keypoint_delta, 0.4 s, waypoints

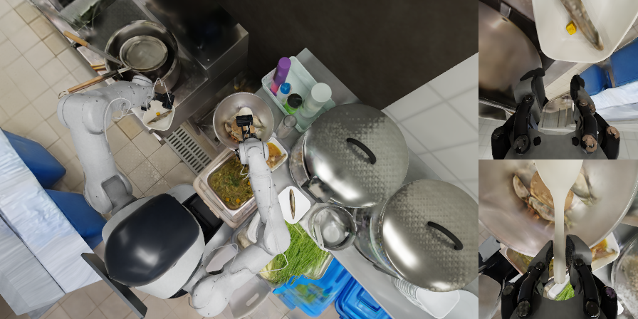R 55 1184 254, -2 91 41, 99 -4 14, 17. L -430 1244 446, -19 97 14, -21 10 -97, 35. Camera 1348, 1 99 14, 100 -1 0

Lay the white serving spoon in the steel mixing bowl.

R483552536513502496485505488 L500500499501500506499500498
